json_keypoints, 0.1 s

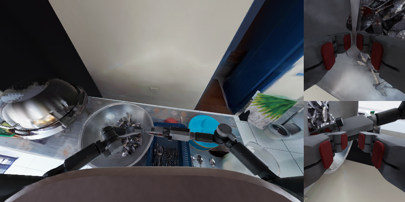R 362 29 230, 21 96 -19, -9 21 97, 33. L 434 91 27, 35 -33 -88, -4 93 -36, 21. Base. Head 0 50. Camera 78 0 888, 63 0 -77, 0 -100 0
{"right": {"points": [337.8, -86.2, 252.4, 364.9, 23.6, 204.3, 360.1, 34.6, 255.7]}, "left": {"points": [392.7, 130.7, 132.0, 433.3, 110.2, 19.1, 435.0, 72.1, 34.0]}, "base": [0.0, 0.0, 0.000], "head": [0.000, 0.878]}

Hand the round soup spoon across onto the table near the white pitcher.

{"right": {"points": [337.8, -85.9, 252.6, 365.0, 24.1, 205.9, 360.4, 34.6, 254.7]}, "left": {"points": [392.6, 130.9, 131.8, 433.4, 108.2, 19.8, 434.8, 74.5, 33.0]}}
